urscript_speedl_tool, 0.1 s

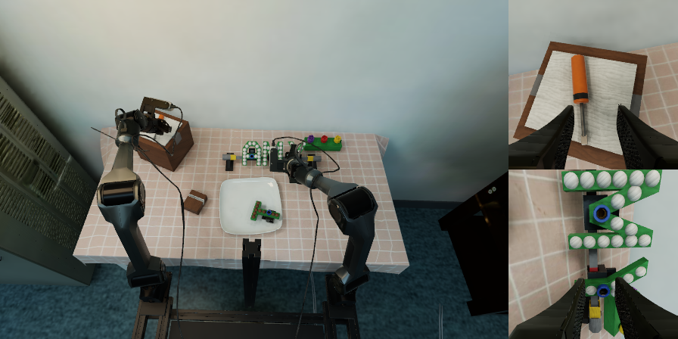R 158 919 637, 1 71 71, 1 -71 71, 28. L -342 805 708, 1 78 63, 97 13 -18, 40. Camera 1019, 2 84 54, 100 -2 0

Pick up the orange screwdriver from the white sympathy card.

speedl(in_tool([0.000, 0.000, 0.000, 0.00, 0.00, 0.00]), a=5) # right
rq_move(182) # right
speedl(in_tool([-0.006, -0.027, -0.010, -0.02, -0.01, -0.19]), a=5) # left
rq_move(151) # left
